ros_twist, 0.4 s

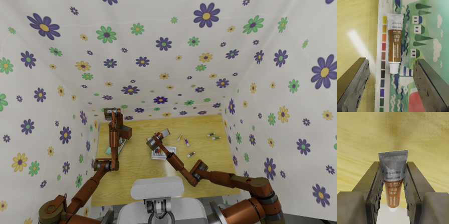R 466 28 80, 29 12 -95, -39 92 -1, 13. L 470 298 62, -37 18 -91, 44 90 0, 31. Camera 75 -36 1255, 45 -3 -89, -8 -100 -1

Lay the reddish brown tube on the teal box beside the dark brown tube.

right_twist: {linear: {x: -0.003, y: 0.001, z: -0.001}, angular: {x: 0.00, y: 0.01, z: 0.01}}
right_gripper: {position: 0.006}
left_twist: {linear: {x: 0.016, y: -0.037, z: 0.004}, angular: {x: 0.01, y: -0.06, z: 0.15}}
left_gripper: {position: 0.031}
